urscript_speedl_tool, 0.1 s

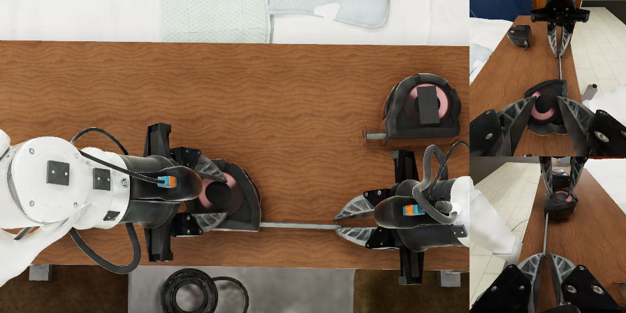R 131 844 75, -70 71 -2, -3 0 100, 13. L -27 813 106, 68 74 2, 2 1 -100, 36. Camera 860, -1 98 19, 100 1 0

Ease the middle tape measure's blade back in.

speedl(in_tool([0.092, 0.006, 0.093, 0.00, 0.00, 0.00]), a=5) # right
rq_move(255) # right
speedl(in_tool([0.000, 0.000, 0.000, 0.00, 0.00, 0.00]), a=5) # left
rq_move(139) # left
